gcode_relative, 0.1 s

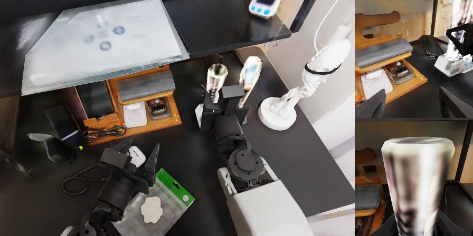R 578 -51 141, 98 16 -7, 16 -99 -1, 37. L 443 117 122, 93 -35 -12, -35 -94 0, 62. Camera 241 43 562, 53 -1 -85, -1 -100 0

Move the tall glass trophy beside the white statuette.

T1 G91 G1 X0.9 Y-0.6 Z-7.0 A0.0 B-0.3 C0.0 S0.0
T2 G91 G1 X0.0 Y0.0 Z0.0 A0.0 B0.0 C0.0 S62.7
